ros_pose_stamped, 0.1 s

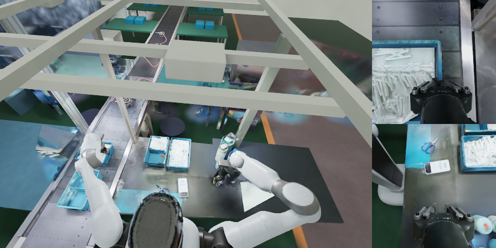R 400 -251 211, 0 31 -95, 100 2 1, 26. L 572 631 65, 19 1 -98, 1 -100 -1, 4. Camera -64 -66 1298, 65 5 -76, 10 -99 3
right_pose: {position: {x: 0.4002, y: -0.2515, z: 0.2113}, orientation: {x: -0.690, y: -0.707, z: -0.110, w: 0.109}}
right_gripper: {position: 0.0257}
left_pose: {position: {x: 0.5718, y: 0.6308, z: 0.0647}, orientation: {x: -0.995, y: -0.003, z: -0.096, w: 0.005}}
left_gripper: {position: 0.0042}

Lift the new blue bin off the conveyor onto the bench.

right_pose: {position: {x: 0.4002, y: -0.2514, z: 0.2113}, orientation: {x: -0.690, y: -0.707, z: -0.110, w: 0.109}}
right_gripper: {position: 0.0262}
left_pose: {position: {x: 0.5766, y: 0.6344, z: 0.0810}, orientation: {x: -0.995, y: -0.003, z: -0.104, w: 0.011}}
left_gripper: {position: 0.0000}
